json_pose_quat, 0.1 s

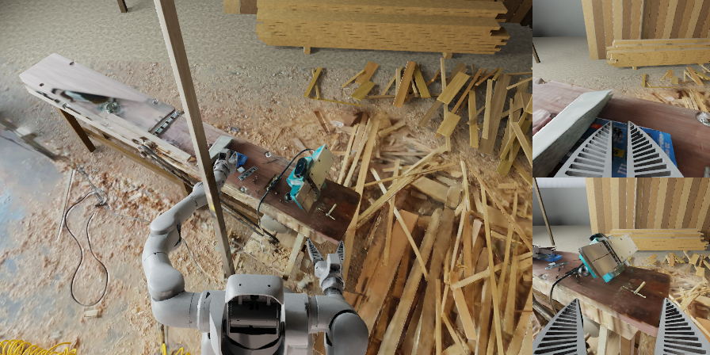R 332 -262 152, 92 -2 -39, -2 -100 0, 119. L 848 157 42, 88 -13 -47, -15 -99 0, 19. Camera -161 -19 1346, 55 0 -83, 2 -100 2
{"right": {"position": [0.332, -0.262, 0.152], "rotation": [0.006, 0.834, -0.010, 0.552], "gripper": 0.119}, "left": {"position": [0.848, 0.157, 0.042], "rotation": [0.036, 0.854, -0.064, 0.515], "gripper": 0.019}}

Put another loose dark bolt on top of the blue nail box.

{"left": {"position": [0.847, 0.155, 0.052], "rotation": [0.039, 0.854, -0.067, 0.515], "gripper": 0.020}}
